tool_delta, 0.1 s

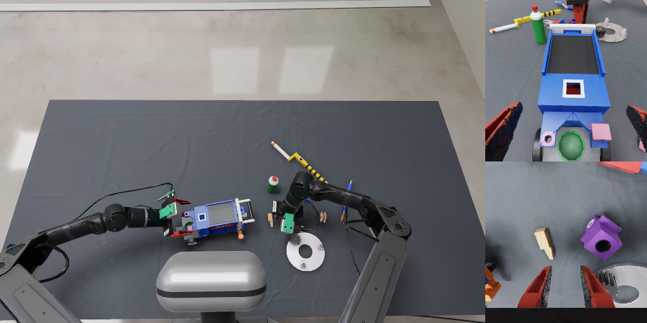R 165 1148 347, -16 97 -17, 98 13 -15, 36. L -160 1058 320, 84 51 16, 19 0 -98, 96. Camera 1208, 2 89 45, 100 -2 0

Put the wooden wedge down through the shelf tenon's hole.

R498490501494506491501 L500500500500500500501
